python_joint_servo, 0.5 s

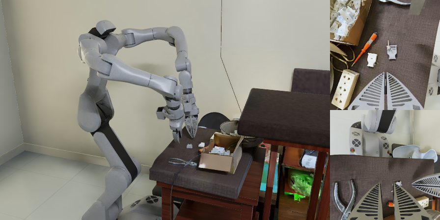R joints 19 -53 -107 -76 -28 63 28, 492 -155 86, -3 44 -90, 1 90 44, 31. L joints -31 24 123 -98 -82 46 -3, 526 13 39, 22 -19 -96, -96 -21 -18, 2. Camera 967 -1668 823, -32 88 -34, 94 34 0
right.servo_j([0.328, -0.927, -1.860, -1.335, -0.495, 1.096, 0.495])
right.gripper.move(0.031)
left.servo_j([-0.533, 0.415, 2.148, -1.704, -1.424, 0.808, -0.053])
left.gripper.move(0.002)

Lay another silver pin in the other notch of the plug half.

right.servo_j([0.326, -0.870, -1.875, -1.330, -0.461, 1.043, 0.475])
right.gripper.move(0.020)
left.servo_j([-0.584, 0.642, 2.292, -1.957, -0.963, 0.535, -0.133])
left.gripper.move(0.000)
